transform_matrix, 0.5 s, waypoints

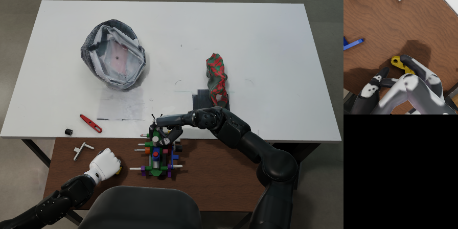R 441 31 172, -73 64 -25, 66 75 1, 18, tips -74 91 151, -80 133 160, -83 101 130, -110 121 131, -96 103 84. L 392 199 44, 3 -1 -100, 66 -75 3, 42, tips 65 92 156, 70 153 161, 74 111 130, 101 133 132, 88 112 84. Camera 28 -40 1102, 49 2 -87, 5 -100 1
right matrix: -0.194 0.656 -0.730 0.441 0.152 0.755 0.638 0.031 0.969 0.013 -0.246 0.172; gripper: 0.018; thumb: -0.074 0.091 0.151; index: -0.080 0.133 0.160; middle: -0.083 0.101 0.130; ring: -0.110 0.121 0.131; little: -0.096 0.103 0.084
left matrix: 0.751 0.659 0.028 0.392 0.660 -0.751 -0.014 0.199 0.012 0.029 -1.000 0.044; gripper: 0.042; thumb: 0.065 0.092 0.156; index: 0.070 0.153 0.161; middle: 0.074 0.111 0.130; ring: 0.101 0.133 0.132; little: 0.088 0.112 0.084

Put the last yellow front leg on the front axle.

right matrix: -0.188 0.665 -0.723 0.441 0.166 0.747 0.644 0.030 0.968 0.001 -0.251 0.169; gripper: 0.000
left matrix: 0.747 0.665 0.018 0.392 0.665 -0.747 -0.014 0.202 0.004 0.023 -1.000 0.018; gripper: 0.048
